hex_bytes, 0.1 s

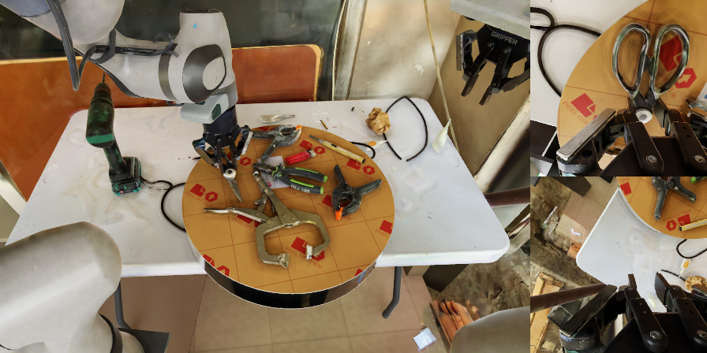R 368 351 504, 0 100 -1, -61 1 79, 31. L -94 586 554, 5 99 -13, 91 0 40, 30. Camera 694, -1 75 66, 100 1 0

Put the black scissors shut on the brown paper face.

800800800800800800A76800800800800800800FFE
